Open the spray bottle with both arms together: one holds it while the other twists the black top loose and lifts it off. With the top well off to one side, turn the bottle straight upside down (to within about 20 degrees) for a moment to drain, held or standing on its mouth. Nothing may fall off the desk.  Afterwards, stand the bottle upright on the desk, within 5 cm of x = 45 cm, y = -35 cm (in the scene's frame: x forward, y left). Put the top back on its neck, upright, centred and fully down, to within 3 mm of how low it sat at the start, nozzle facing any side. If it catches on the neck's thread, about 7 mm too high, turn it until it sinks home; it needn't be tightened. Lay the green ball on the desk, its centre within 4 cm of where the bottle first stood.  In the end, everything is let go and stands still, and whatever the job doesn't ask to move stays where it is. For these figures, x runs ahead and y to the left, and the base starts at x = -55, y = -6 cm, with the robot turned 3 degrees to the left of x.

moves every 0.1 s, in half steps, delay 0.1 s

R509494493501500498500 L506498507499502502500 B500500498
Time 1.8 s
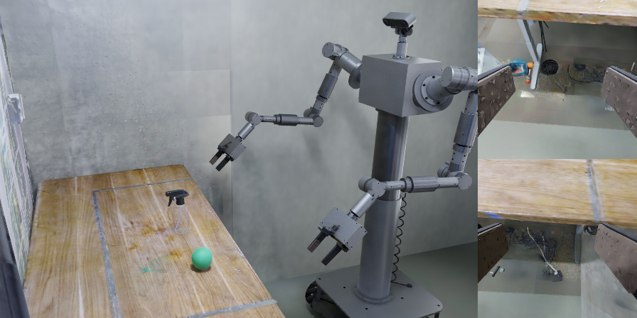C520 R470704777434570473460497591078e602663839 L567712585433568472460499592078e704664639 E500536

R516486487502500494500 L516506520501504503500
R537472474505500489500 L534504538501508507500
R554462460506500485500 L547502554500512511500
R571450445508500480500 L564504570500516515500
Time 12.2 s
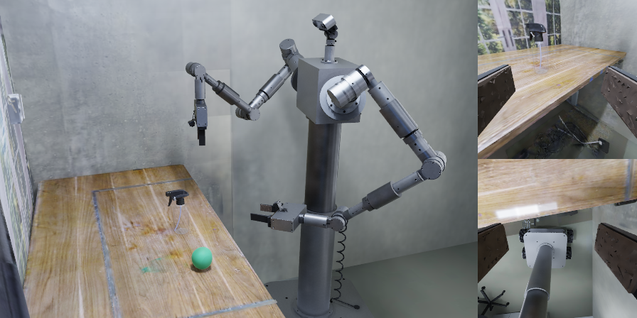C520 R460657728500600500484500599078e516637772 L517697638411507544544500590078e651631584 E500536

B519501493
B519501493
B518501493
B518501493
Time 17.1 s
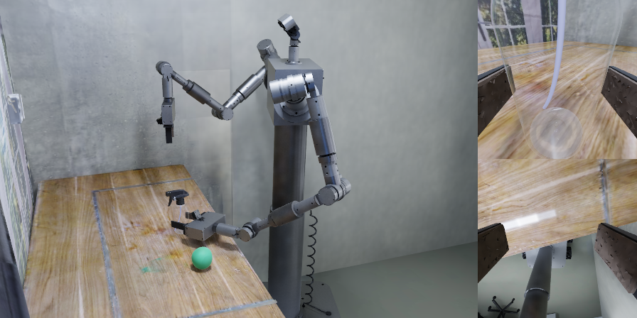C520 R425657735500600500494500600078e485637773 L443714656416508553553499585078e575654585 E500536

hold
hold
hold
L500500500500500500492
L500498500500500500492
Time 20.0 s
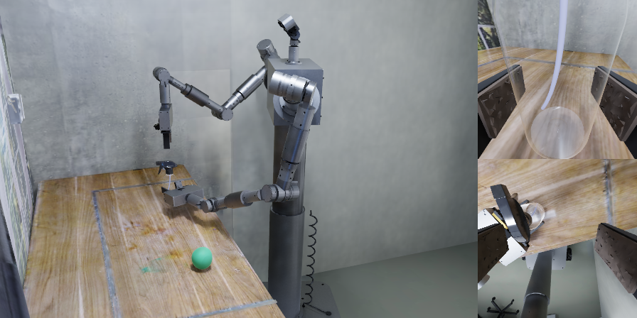C520 R422663734500600501494499600078e485638775 L423709724441509580580499560059e529663607 E500536

R496508498 L482502559
R498504498 L491506536
R498502500e494500510 L495502522
Re494502510 L498500508
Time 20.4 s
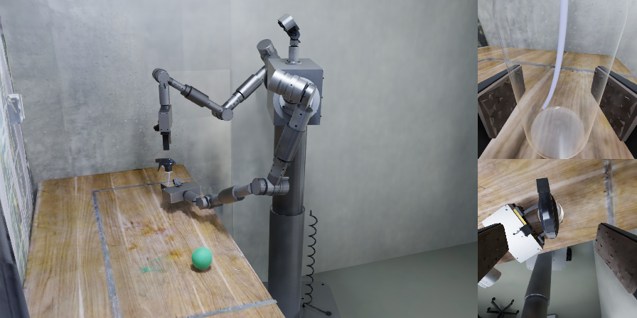C520 R422665734500600501494500600078e485638776 L420711735443509582582499557059e522661617 E500536

hold
hold
hold
R500510498500498500500
R500518498500496500500
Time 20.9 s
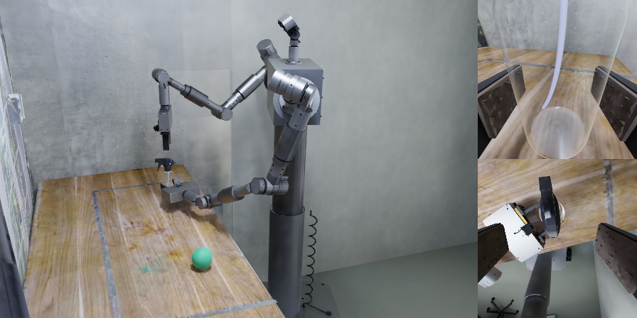C520 R421665734500600501493499600078e484638777 L420711735443509582582499557059e521661617 E500536

R500536498500490500491
R500552496500488500491
R500562496502490500485
R500564496500490500487
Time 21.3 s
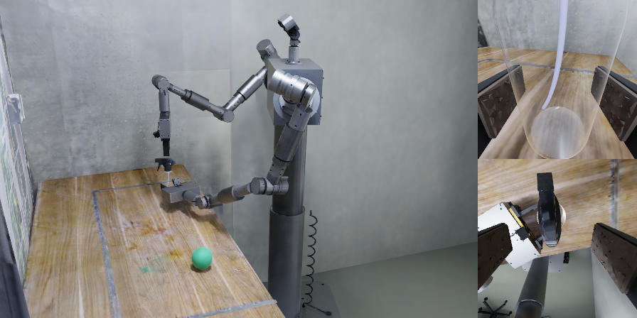C520 R421673734500600501487499599067e487641778 L420711735443509582582499557059e521661617 E500536

R500562498500494500487
R500558500500498500491
R502548500500500500493
R502540500500500500495
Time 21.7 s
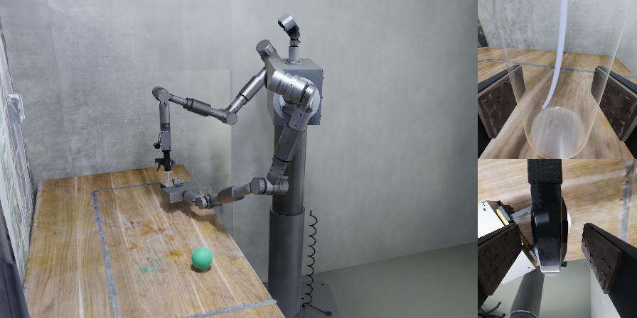C520 R421686733500600501483499599052e490644780 L420711735443509582582499557059e521661617 E500536

R500526500
R500514500
R500506500500500498491
R500502500500500498491
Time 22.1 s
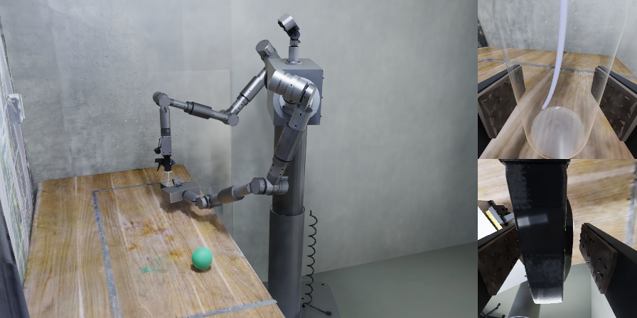C520 R421691733500600501483499599045e492646781 L420711735443509582582499557059e521661617 E500536

R500500500500500500482
R500500500500500500482
R502500500500500500482
R500500500500500500482
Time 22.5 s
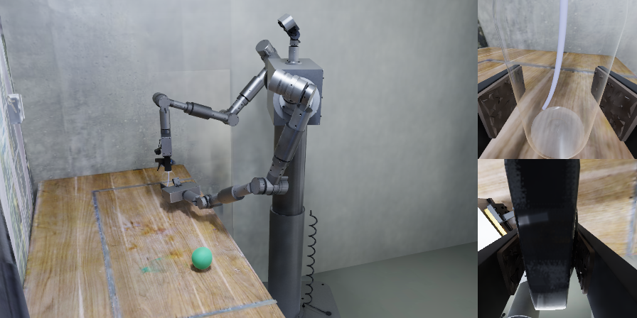C520 R421691733500600501483499599031e492646781 L420711735443508582582499557059e521661617 E500536

R500500500500500500491
R500500500500500500491
R500500500500500500491
hold
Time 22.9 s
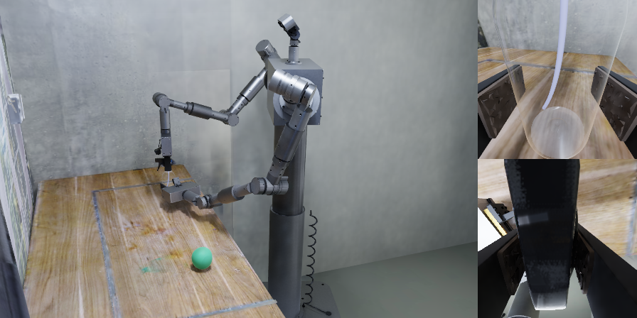C520 R421691733500600501483499599031e492646781 L420711735443508582582499557059e521661617 E500536

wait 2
R500500500500482500490
R500500500500464500490
R500500500500448500490
R500500500500438500490
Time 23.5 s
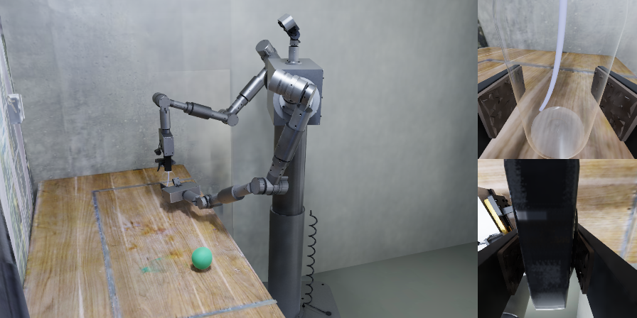C520 R421691733500600501465499594031e491646782 L420711735443508582582499557059e521661617 E500536

R500500502500432500490
R498500502500428500490
R498500502500430500490
R500498502500434500490
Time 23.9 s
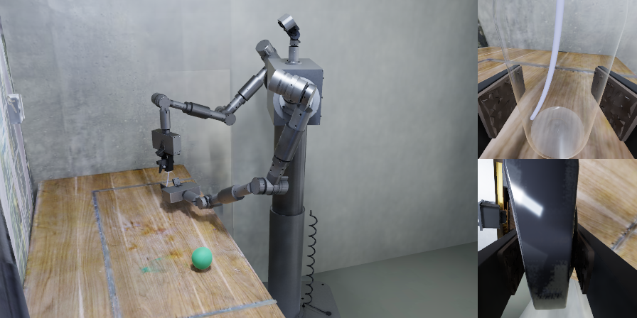C520 R421691733500600500418500558031e487645787 L420711735443509582582499557059e521661617 E500536

R500496500500438500490
R498496500500440500490
R498496500500448500490
R498496502500454500490
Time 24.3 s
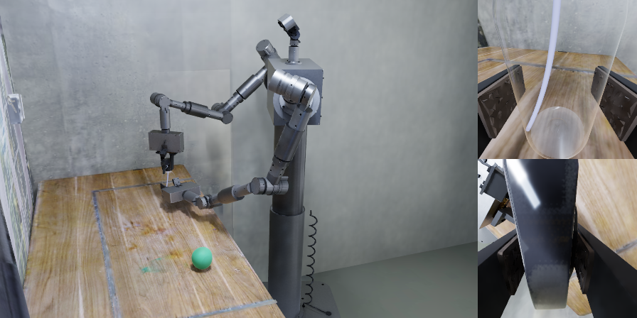C520 R421691732500600500402500521031e484645791 L420711735443509582582499557059e521661617 E500536

R500496502500464502490
R500496502500474502490
R500498500500488500490
hold
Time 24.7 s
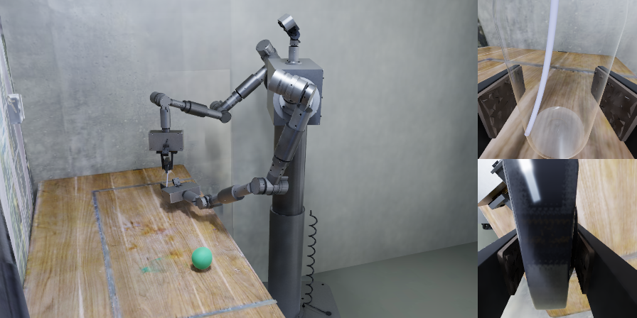C520 R421690732499600500400499497031e482644793 L420711735443509582582499557059e521661617 E500536

hold
hold
R500492500
R500482500
R504464502
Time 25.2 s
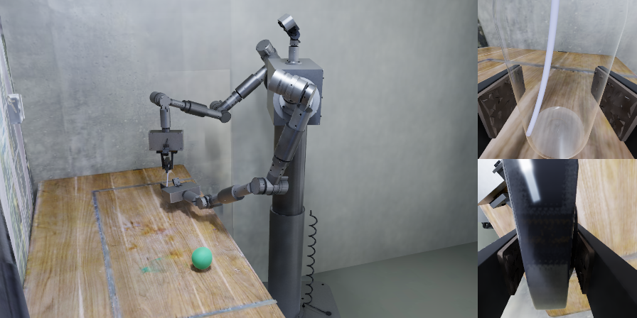C520 R421689732499600500400499497031e482644793 L420711735443509582582499557059e521661617 E500536

R506452504
R508442508
R508436512
R505432514
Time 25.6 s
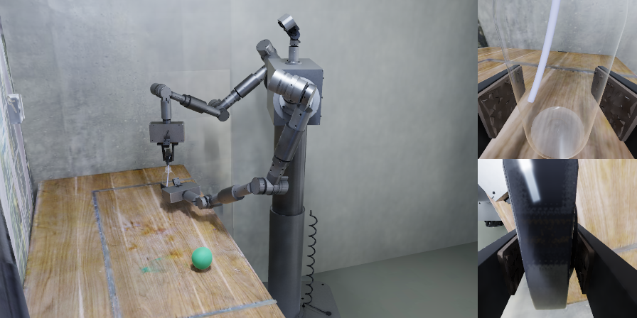C520 R423679734499600501400499497031e480642793 L420711735443509582582499557059e521661617 E500536

R505430516
R503430518
R503430520e484480491
R499436522e486482491
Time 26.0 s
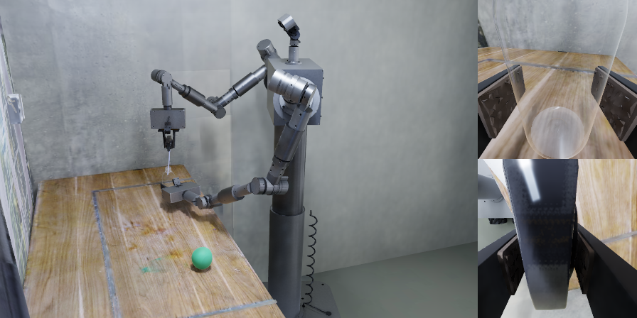C520 R424664738499600501400499497031e476638793 L420711735443509582582499557059e521661617 E500536

R497444522
R494466542 L504498492
R490484562 L507498484
R489494572 L513492464e516504457
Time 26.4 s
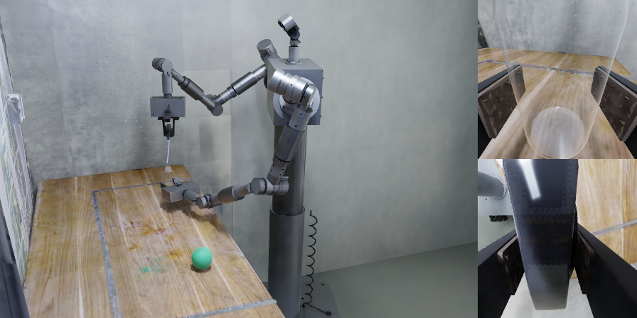C520 R423654744499600500400499496031e473636794 L420709735443508582582499557059e523661616 E500536

R489496574 L522488445e530506441
R490498558 L531478425500492500490
R492498542 L535470411500488498490
R497498522 L537464407509484486490
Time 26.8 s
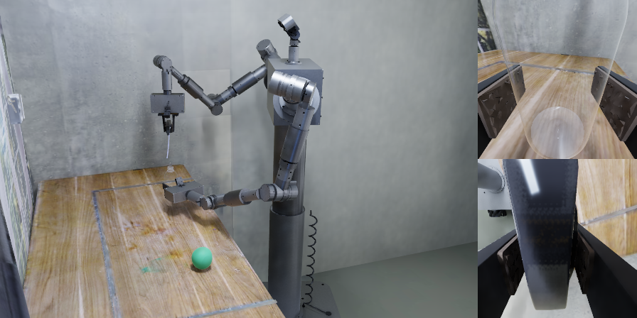C520 R421654758499600500400499497031e472637803 L425705724441507580580499559059e531663605 E500536

R500500506 L537464405517482479490
L537472411533484463490
L535478417548484450490
L531484425554486444490
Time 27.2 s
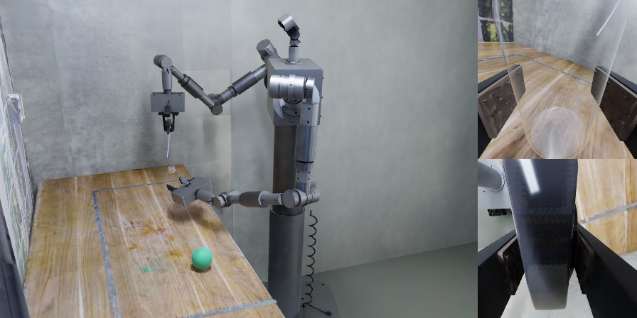C520 R421654760499600500400499497031e472637804 L432697705433506574570470565059e548661593 E500536

L528488431560490440490
L522492445562494438490
L518492457562496438490
L513494470564498440490
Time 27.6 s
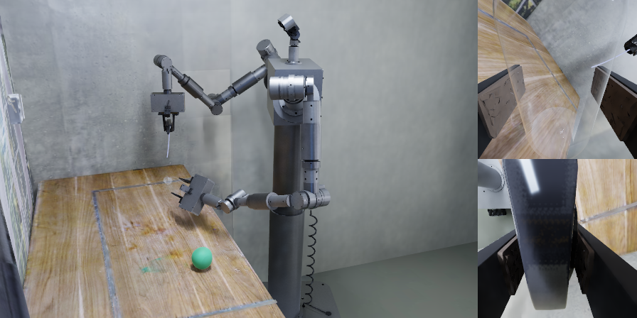C520 R421654760499600500400499497031e472637804 L437695692431504572539418542059e552657580 E500536

L509496478564500442490
L507496484564500442490
L504496488566500442490
L502498494566500442490
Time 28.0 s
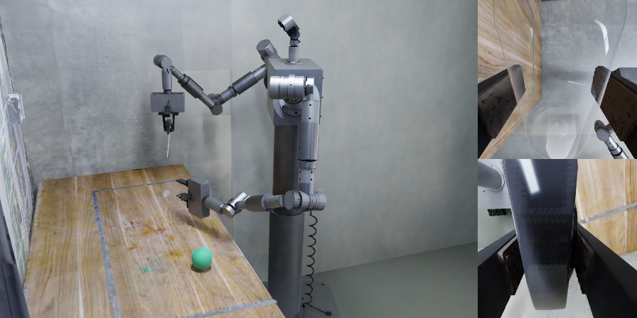C520 R421654760499600500400499497031e472637804 L440693688431499572496400494059e545653571 E500536

L500496498564500442490
L500498500564500442490
L498500500566500442490
L498500502566500442490
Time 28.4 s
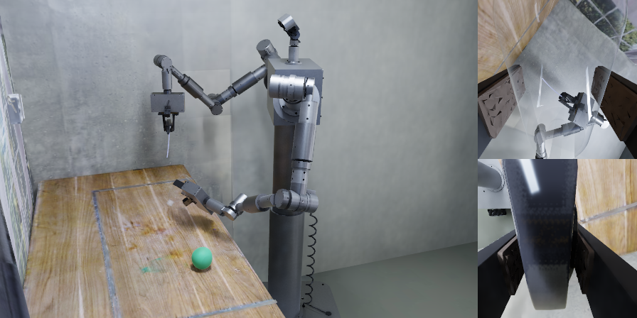C520 R421654760499600500400499497031e472637804 L440692688429493570455427448059e538651568 E500536

L500498502566500442490
L500498500558500450490
L500500500550500458490
L500500500533500471490
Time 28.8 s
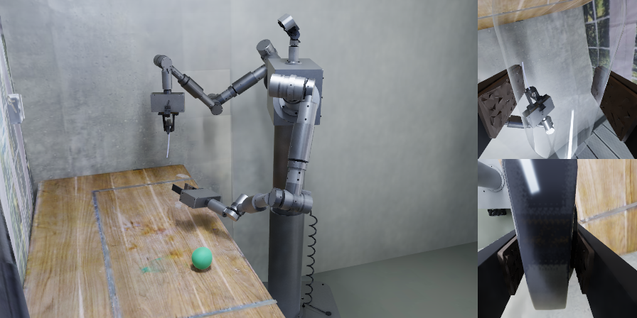C520 R421654760499600500400499497031e472637804 L440692688426490567436480426059e533651569 E500536

L500500500519500483490
L500500500510500492490
hold
hold
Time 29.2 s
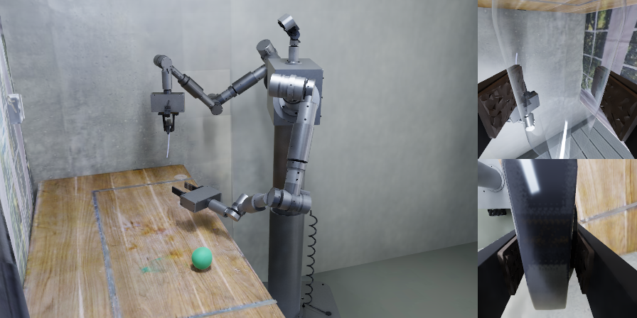C520 R421654760499600500400499497031e472637804 L440692687425490565434498425059e533651569 E500536

hold
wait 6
L500500500492500506490
L500500500484500511490
L502500500469500527490
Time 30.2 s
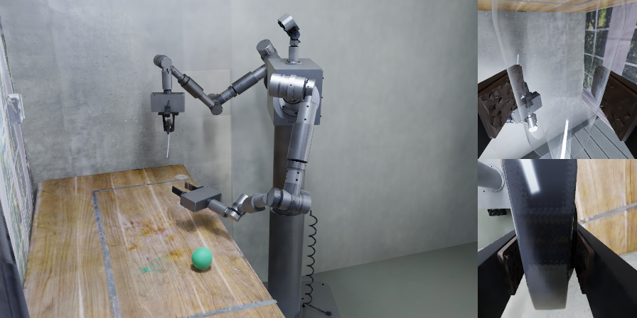C520 R421654760499600500400499497031e472637804 L440693688426491566434490425059e533651569 E500536

L500500500455500540490
L500500500442500550490
L500500500434500558490
L500502500434500560490
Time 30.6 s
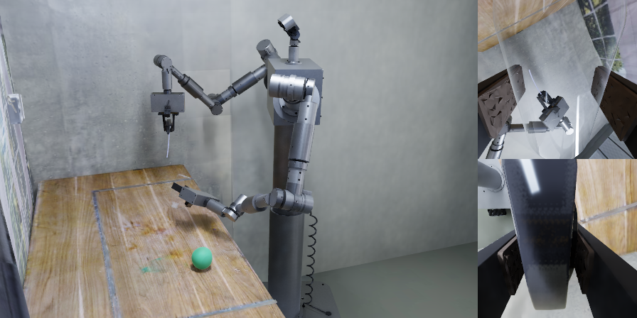C520 R421654760499600500400499497031e472637804 L440693687428492569445445437059e535651569 E500536

L500502500434500560490
L500502500432500560490
L500500500432500558490
L500502504434500558490
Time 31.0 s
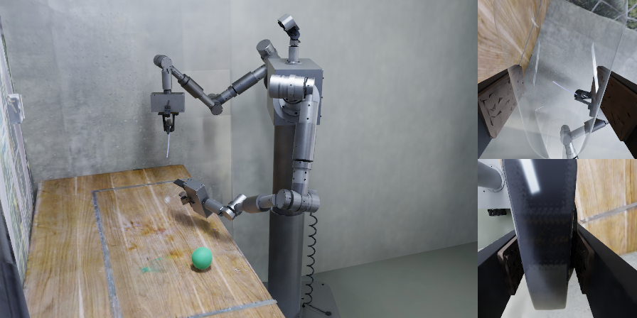C520 R421654760499600500400499497031e472637804 L439693688431497572481404478059e541652569 E500536

L498504508434500560490
L494504514434500560490e552522544
L491506518434500560490e554524554
L489510532434500560490
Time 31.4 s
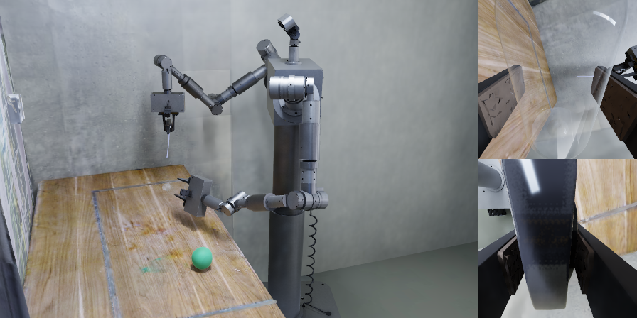C520 R421654760499600500400499497031e472637804 L438693690431502573527408528059e549655576 E500536

L485512541434502560490
L476514559438508562490
L469520571438510562490
R500500496 L465520583446512556490
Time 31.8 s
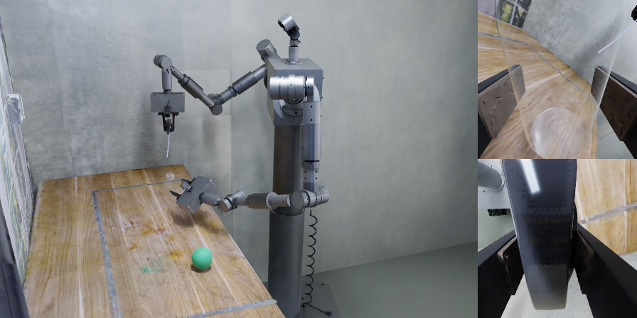C520 R421654760499600500400499497031e472637804 L435698699431507572562453563059e552660589 E500536

R502500490 L465522589452514550490
R503502478 L463524589467514537490
R505502468 L465524591481514521490
R508504458 L465528587492514510490
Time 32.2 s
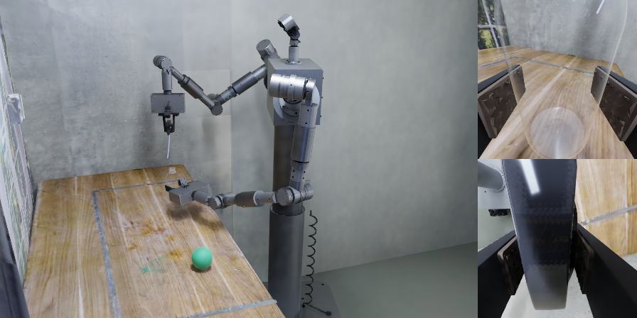C520 R422654757500600501400500497031e472637802 L427704717436508576576495564059e541663603 E500536

R508504452 L465530583498514504490
R508504448 L471528569500510502490
R508504448 L476524557500508502490
R508504454 L487520538
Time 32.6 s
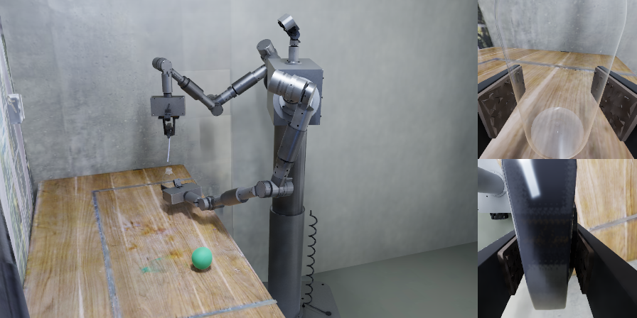C520 R423655747500600501400500497031e473636796 L421711732442509581581499558059e525662614 E500536

R505504460 L491514522
R503502474 L498510508
R503500484 L500506502
R502508492
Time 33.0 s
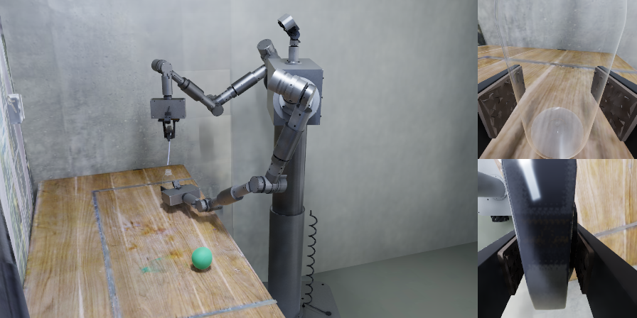C520 R424656740500600501400500497031e474636792 L420714736444508582582499557059e520661620 E500536

R500516498
R500526500
R500536498
R500542494
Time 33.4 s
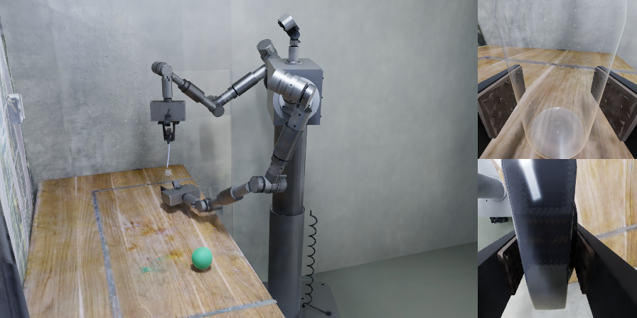C520 R424659739499600500400499497031e475637792 L420714736444508582582499557059e520661620 E500536

R498544492
R498548488
R499554484
R499556484
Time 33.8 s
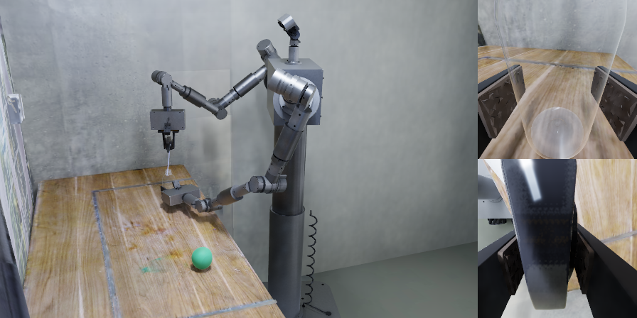C520 R423669737499600500400499497031e478640792 L420714736444508582582499557059e520661620 E500536

R497558486e524516489
R496554490e522514489
R496552490 Le490498494
R496536494 Le490498494
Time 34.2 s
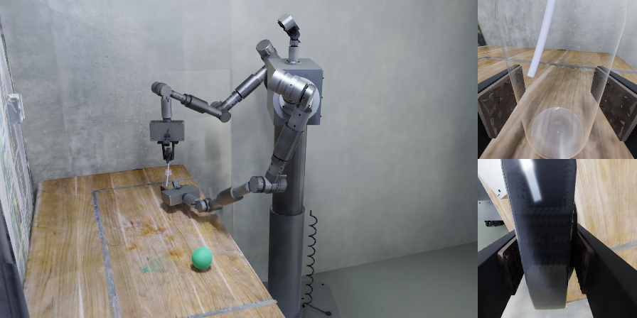C520 R422681735499600501400499497031e482643791 L420714736444508582582499557059e520661620 E500536

R498522496
R498510498
hold
hold
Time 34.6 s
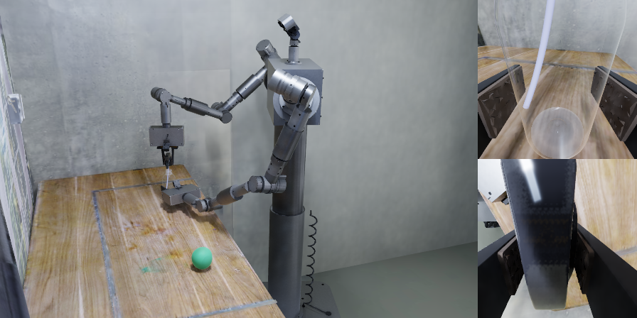C520 R422685734500600501400500497031e483644791 L420714736444508582582499557059e520661620 E500536

hold
hold
R500504498
R498506496
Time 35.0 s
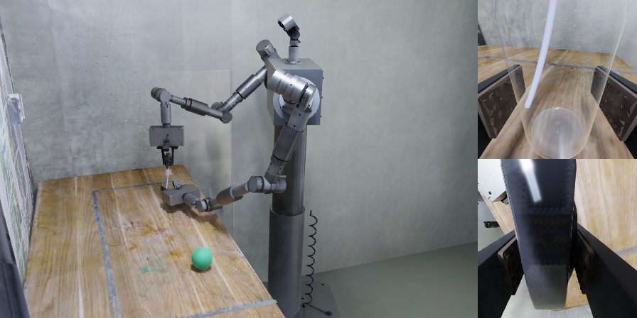C520 R422685734500600501400500497031e483644791 L420714736444508582582499557059e519661620 E500536

R496508494
R496506496
R498508498
R500510498
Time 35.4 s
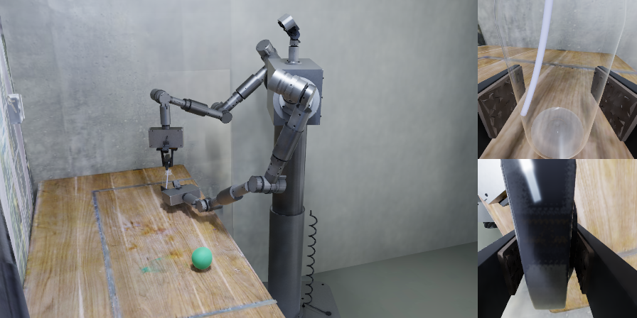C520 R421687733500600501400500497031e483644790 L420714736444508582582499557059e519661619 E500536

R500510498
R500506498
R500506500
R500510500
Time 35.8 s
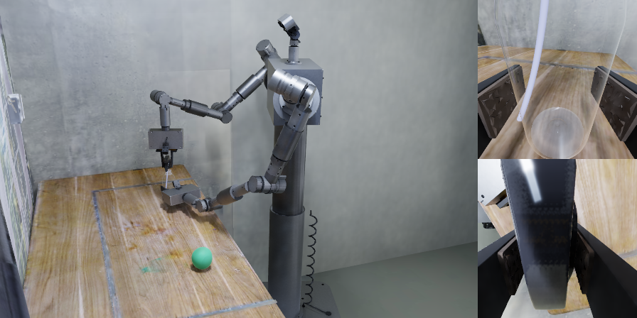C520 R421688733499600500400499497031e484644790 L420714736444508582582499557059e519661619 E500536

R500512500
R500506500
R500506500
R500510500e508504490
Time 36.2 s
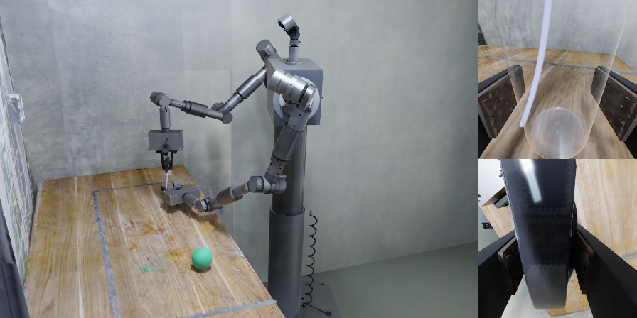C520 R421690733499600501400499497031e484645790 L420714736443508582582498557059e519661619 E500536

R500508500e510504490
R500508498
R500510500
R500508500
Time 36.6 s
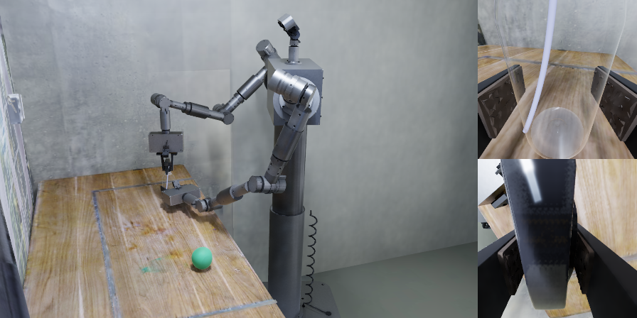C520 R421692733500600501400500497031e486645789 L420714736443508582582498557059e519661619 E500536

R500508500
R500508500
R500508500
R500508500
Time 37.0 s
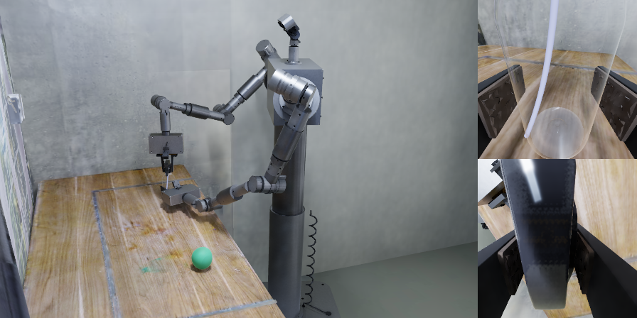C520 R421694733500600501400500497031e486646790 L420714736443508582582498557059e519661619 E500536

R500508498
R500500500
R500500500
R500500500
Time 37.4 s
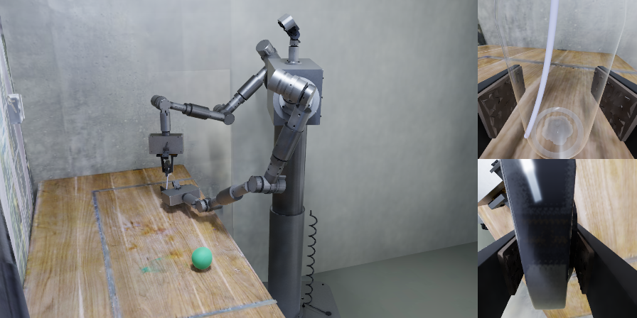C520 R421694733499600500400499497031e486646790 L420714736443508582582499557059e519661619 E500536

R502498500
R502498500
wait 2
R500500500500514500490
R500502500500528498490
R502504500500534498490
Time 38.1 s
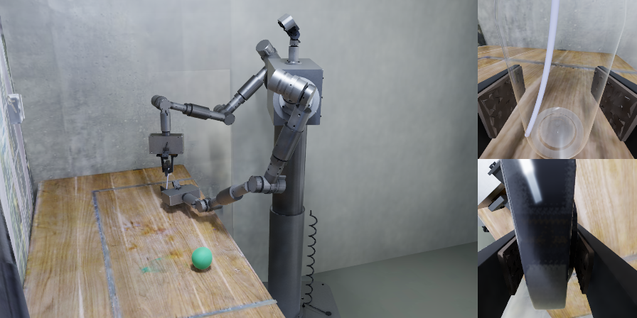C520 R421694733500600500400500508031e487646789 L420714736443508582582499557059e519661619 E500536

R500504500500536500490
R500504500500536500490
R502504498500536500490
R502504498500536500490
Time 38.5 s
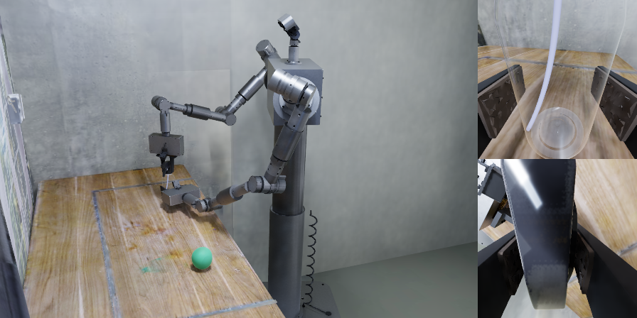C520 R421695733500600500405500531031e489646787 L420714736443508582582499557059e519661619 E500536

R500502500500536500490
R500500500500550500490
R502498500500564500490
R502498498500558500490
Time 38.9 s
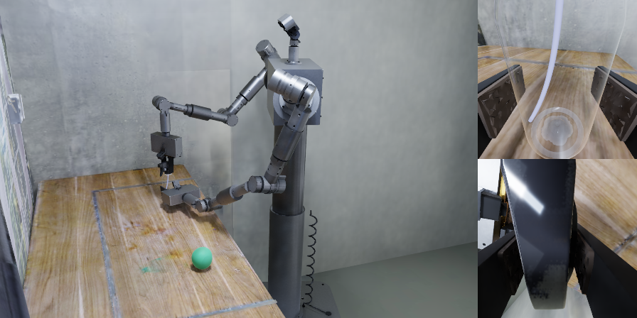C520 R421695733500600500422500562031e491647784 L420714736443508582582499557059e519661619 E500536

R502500498500548500490
R502500500500526500490
hold
hold
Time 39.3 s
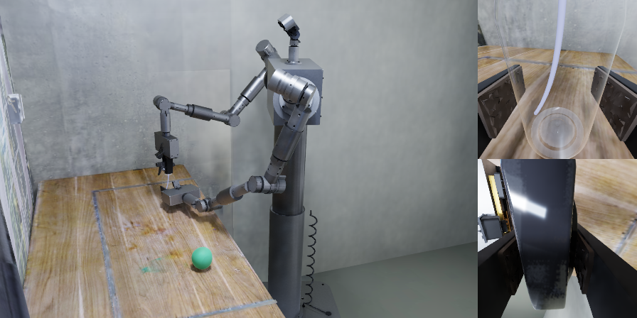C520 R421695733500600500442499581031e493647781 L420714736443508582582499557059e519661619 E500536

hold
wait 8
R500500500500500500535 L500500500500500500520
R500500500500500500535 L500500502500500500520
R500500500500500500520 L500500500500500500509
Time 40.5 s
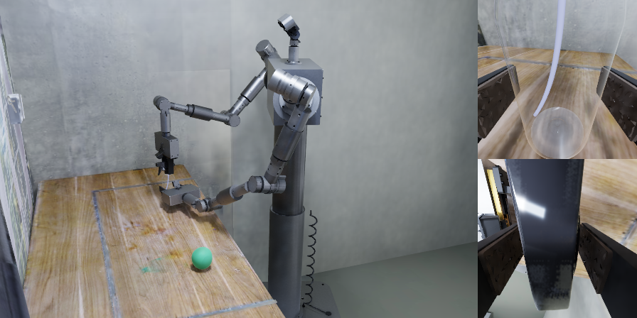C520 R421695733500600500442499581055e493647781 L420714736443508582582499557074e519661619 E500536

hold
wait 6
R500492500 L504498494
R500484500 L508498486
R500468500 L519496471
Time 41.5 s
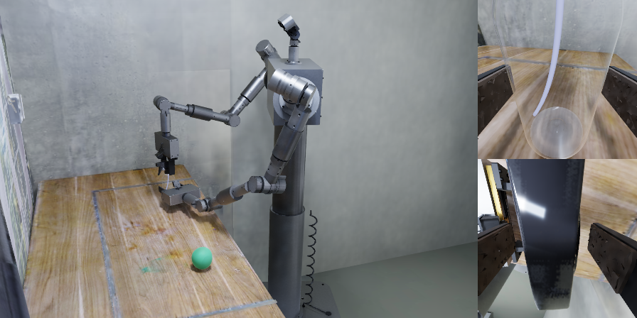C520 R421694733500600501442499581065e493646781 L420714736444508582582499557078e520661618 E500536

R498454500 L530496455
R498442502 L540492437
R500436506 L549486426
R503436522 L555474416
